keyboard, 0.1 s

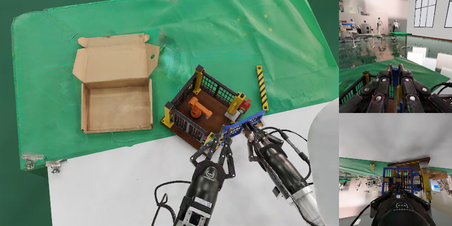R 242 856 254, -42 26 87, -90 -2 -43, 8. L 138 699 192, 38 1 92, 92 -1 -38, 12. Camera 988, 0 94 33, 100 0 0

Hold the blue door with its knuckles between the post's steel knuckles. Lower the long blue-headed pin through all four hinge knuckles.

R> a2 s1 j1 x8 L> x12
